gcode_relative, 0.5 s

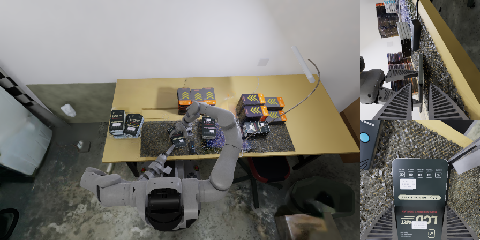R 525 -66 34, 3 31 -95, -32 90 29, 95. L 417 -32 44, 80 -55 -24, -10 28 -95, 32. Camera -170 -43 1379, 53 -3 -85, -5 -100 1

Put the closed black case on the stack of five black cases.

T1 G91 G1 X0.0 Y0.0 Z0.0 A0.0 B0.0 C0.0 S83.9
T2 G91 G1 X8.1 Y-5.9 Z-3.4 A0.0 B0.0 C0.0 S32.4
